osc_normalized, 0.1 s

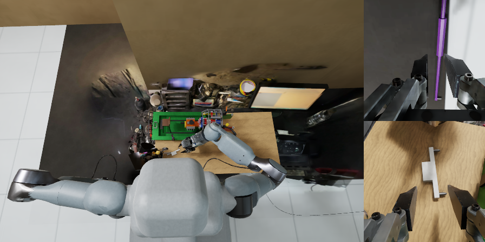R 253 -9 202, -19 62 -76, 95 32 2, 39. L 55 497 85, 8 22 -97, -100 5 -7, 19. Camera 60 -28 1460, 29 0 -96, -3 -100 -1

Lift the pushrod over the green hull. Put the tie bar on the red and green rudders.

[0.003, 0.012, 0.000, 0.000, 0.008, 0.016, 0.24, -0.027, 0.000, -0.047, 0.001, 0.006, 0.005, 0.59]
